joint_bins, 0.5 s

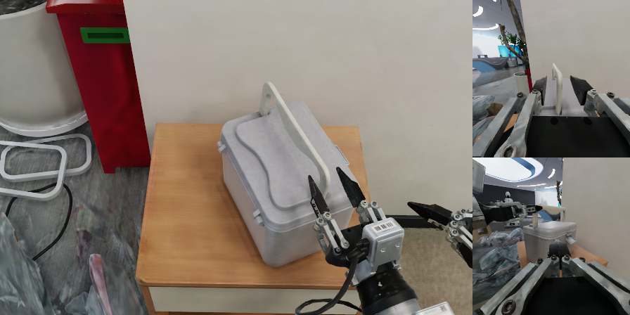R joints -18 65 14 64 30 -9 -57, 715 -85 593, 50 86 3, 86 -51 7, 0. L joints 19 -90 15 -85 -23 24 -66, 720 52 656, 93 33 13, 34 -94 -5, 42. Camera 301 195 1263, 60 -3 -80, -2 -100 2

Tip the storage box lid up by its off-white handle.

128 128 128 128 128 128 128 0 112 133 141 140 109 120 114 105
